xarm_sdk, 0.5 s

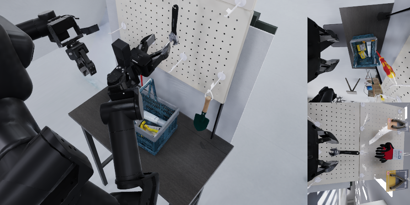R 519 -67 541, 97 1 26, 1 -100 0, 61. L 388 201 336, 1 -53 -85, 1 -85 53, 61. Camera 3 -508 1013, 49 45 -75, 67 -74 0
right.set_servo_cartesian([519.4, -66.8, 541.3, -0.6, -74.9, -178.7])
right.set_gripper_position(483)
left.set_servo_cartesian([387.7, 200.8, 336.1, 147.8, 0.0, 0.9])
left.set_gripper_position(486)

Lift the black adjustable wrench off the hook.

right.set_servo_cartesian([551.5, -66.1, 551.5, -0.2, -74.9, -179.1])
right.set_gripper_position(476)
left.set_servo_cartesian([387.8, 200.9, 336.2, 147.8, 0.0, 0.9])
left.set_gripper_position(478)
